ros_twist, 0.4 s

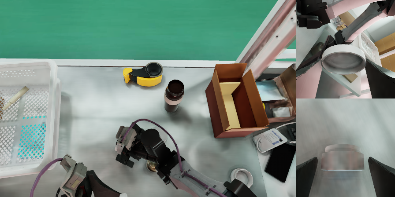R 308 81 52, 39 81 -44, 90 -43 2, 87. L 111 66 251, 16 -99 1, -64 -10 76, 72. Camera 149 0 786, 43 -3 -90, -6 -100 0

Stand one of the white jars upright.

right_twist: {linear: {x: -0.008, y: 0.011, z: -0.002}, angular: {x: -0.01, y: -0.05, z: 0.05}}
right_gripper: {position: 0.087}
left_twist: {linear: {x: 0.002, y: -0.001, z: -0.001}, angular: {x: 0.00, y: 0.00, z: 0.00}}
left_gripper: {position: 0.031}
